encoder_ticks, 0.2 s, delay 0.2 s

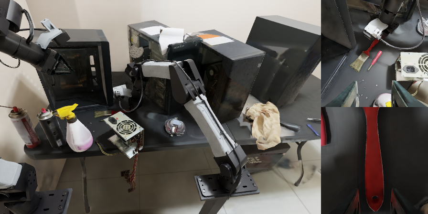R joints 33 146 127 -58 -13 -61, 434 16 20, 5 31 -95, 99 8 8, 33. L joints -1 71 81 -64 33 36, 292 213 308, 49 -55 -68, -74 -67 1, 36. Camera -244 -3 566, 77 -15 -62, -14 -99 7
2421,3712,3489,1386,1895,1354,33,2035,2860,2974,1321,2420,2452,36

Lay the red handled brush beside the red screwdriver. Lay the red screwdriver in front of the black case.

2429,3592,3418,1402,1933,1427,34,2035,2860,2974,1321,2420,2452,36
